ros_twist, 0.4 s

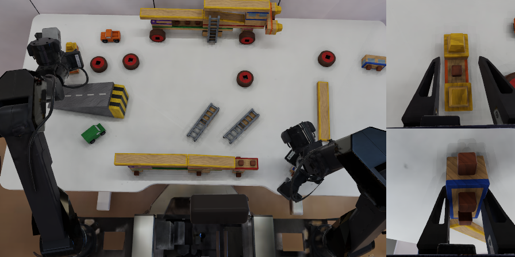R 207 -280 21, 19 -17 -97, 65 76 0, 31. L 543 411 60, 79 10 -60, 13 -99 1, 43. Camera -1 33 954, 32 0 -95, 0 -100 0

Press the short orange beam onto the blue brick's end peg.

right_twist: {linear: {x: 0.000, y: 0.000, z: 0.000}, angular: {x: 0.00, y: 0.00, z: 0.00}}
right_gripper: {position: 0.000}
left_twist: {linear: {x: 0.000, y: 0.000, z: -0.059}, angular: {x: 0.03, y: -0.01, z: 0.00}}
left_gripper: {position: 0.042}
